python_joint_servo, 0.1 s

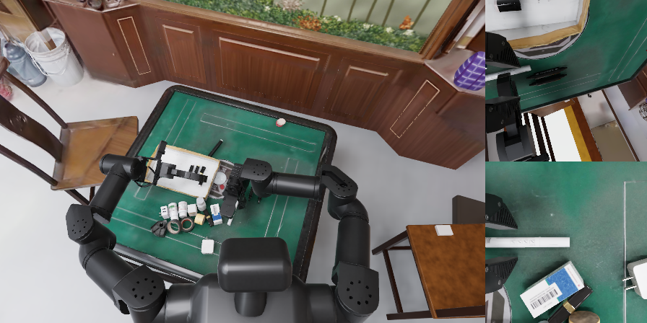R joints -79 -20 97 -92 10 6 81, 407 37 35, 0 0 -100, 34 94 0, 37. L joints -66 53 -66 -70 80 63 -56, 482 164 127, -4 -91 -42, -42 -37 83, 39. Camera -42 26 1207, 49 -2 -87, -2 -100 1
right.servo_j([-1.382, -0.357, 1.687, -1.614, 0.177, 0.104, 1.413])
right.gripper.move(0.037)
left.servo_j([-1.145, 0.918, -1.147, -1.214, 1.400, 1.097, -0.983])
left.gripper.move(0.039)

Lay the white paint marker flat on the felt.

right.servo_j([-1.359, -0.346, 1.706, -1.587, 0.194, 0.094, 1.389])
right.gripper.move(0.036)
left.gripper.move(0.040)
